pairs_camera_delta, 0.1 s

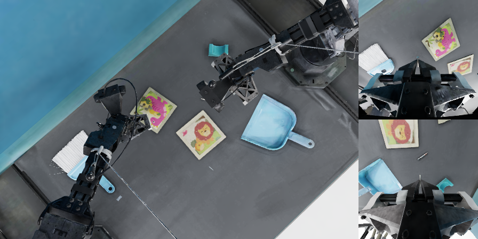R 149 -103 1352, -8 16 98, -63 -77 8, 2. L -151 34 1356, 3 7 100, 95 -31 -1, 2. Camera 1396, 0 -16 -99

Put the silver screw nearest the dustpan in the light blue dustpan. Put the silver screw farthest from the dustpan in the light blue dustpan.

R: position x=+32 y=+17 z=-1 rotation rx=+0.0 ry=+2.4 rz=+6.1 grip=-2 | L: grip=-2
